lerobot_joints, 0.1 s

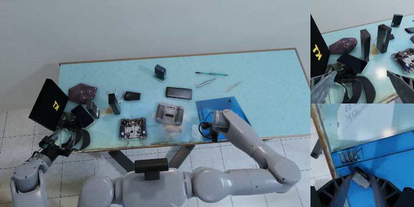R joints 10 2 -31 -120 5 40 65, 267 -346 16, 0 0 -100, 97 -23 0, 27. L joints -3 54 5 -128 -62 25 -43, 260 401 208, 76 -30 -58, -38 -92 -3, 83. Camera -14 -10 1219, 38 -3 -93, -8 -100 -1
{"right_j1.pos": 9.5, "right_j2.pos": 2.2, "right_j3.pos": -31.1, "right_j4.pos": -119.9, "right_j5.pos": 5.1, "right_j6.pos": 40.2, "right_j7.pos": 65.2, "right_grip.pos": 33, "left_j1.pos": -2.8, "left_j2.pos": 54.1, "left_j3.pos": 5.0, "left_j4.pos": -128.0, "left_j5.pos": -61.9, "left_j6.pos": 24.7, "left_j7.pos": -43.4, "left_grip.pos": 100}

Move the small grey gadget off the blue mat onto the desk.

{"right_j1.pos": 9.7, "right_j2.pos": 2.3, "right_j3.pos": -30.9, "right_j4.pos": -120.0, "right_j5.pos": 5.0, "right_j6.pos": 40.3, "right_j7.pos": 65.7, "right_grip.pos": 28, "left_j1.pos": -2.8, "left_j2.pos": 54.1, "left_j3.pos": 5.0, "left_j4.pos": -128.0, "left_j5.pos": -61.9, "left_j6.pos": 24.7, "left_j7.pos": -43.4, "left_grip.pos": 100}
